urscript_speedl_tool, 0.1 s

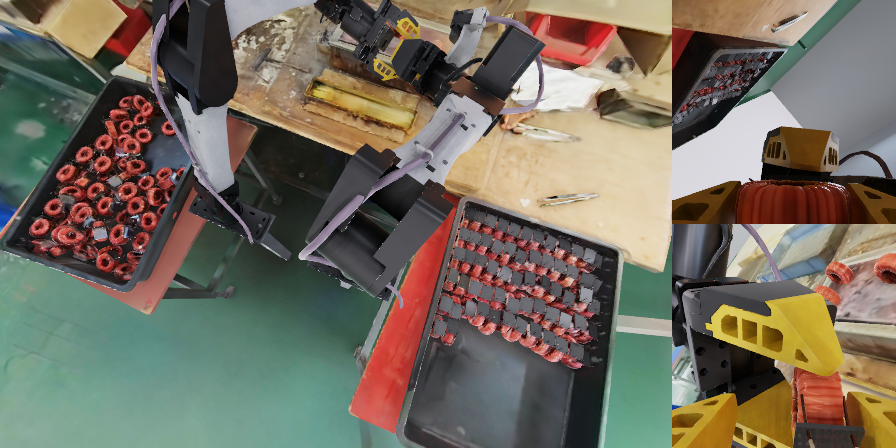R 131 405 429, -49 26 83, 72 66 22, 54. L 127 419 443, 82 31 -48, 55 -64 53, 50. Camera 654, -1 96 26, 100 1 0

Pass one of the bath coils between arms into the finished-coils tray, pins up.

speedl(in_tool([0.000, 0.005, 0.003, 0.00, 0.00, 0.00]), a=5) # right
rq_move(110) # right
speedl(in_tool([0.000, 0.000, 0.000, 0.00, 0.00, 0.00]), a=5) # left
rq_move(234) # left
